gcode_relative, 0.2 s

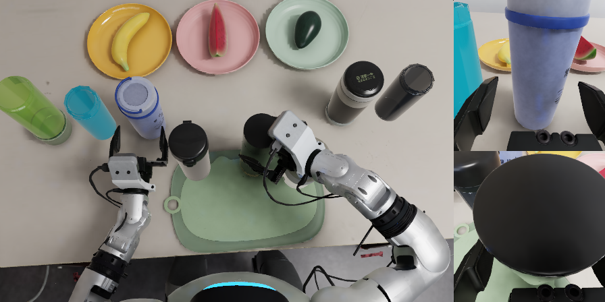R 314 -42 170, 50 73 -47, 82 -58 -2, 82. L 355 188 98, 100 -2 -2, -3 -100 -1, 82. Camera 76 16 939, 27 0 -96, -1 -100 0

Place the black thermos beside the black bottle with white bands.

T1 G91 G1 X0.5 Y-1.0 Z0.4 A-0.2 B0.3 C-0.3 S41.4
T2 G91 G1 X-9.4 Y3.0 Z0.7 A1.6 B0.9 C-6.2 S82.2
